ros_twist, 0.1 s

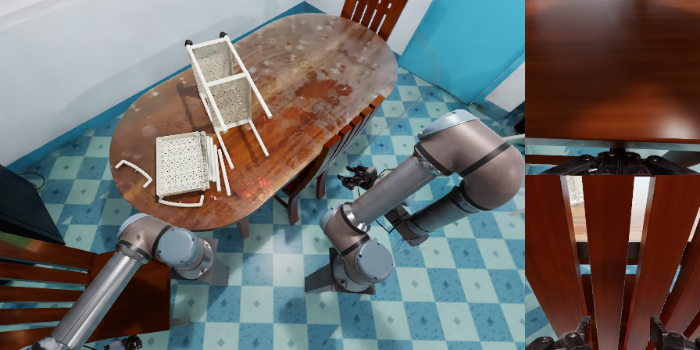R 455 -326 -40, 59 63 -50, 73 -68 -1, 64. L -311 628 -408, 56 11 -82, 21 -98 0, 0. Camera -146 44 1021, 46 2 -89, 7 -100 2

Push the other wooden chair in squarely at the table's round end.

right_twist: {linear: {x: 0.000, y: 0.000, z: 0.000}, angular: {x: 0.00, y: 0.00, z: 0.00}}
right_gripper: {position: 0.063}
left_twist: {linear: {x: 0.001, y: -0.006, z: 0.002}, angular: {x: 0.00, y: 0.00, z: 0.00}}
left_gripper: {position: 0.000}
